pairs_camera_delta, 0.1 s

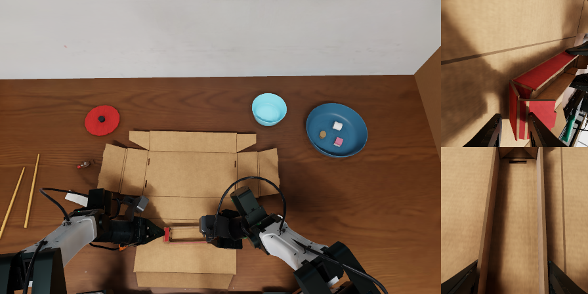R -26 253 844, -71 32 63, -4 -91 42, 47. L -177 250 832, 78 22 59, 63 -34 -70, 20. Camera 896, 1 -41 -91

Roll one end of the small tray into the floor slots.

R: grip=-1 | L: position x=+12 y=+4 z=-6 rotation rx=-1.1 ry=+0.6 rz=-0.9 grip=+1
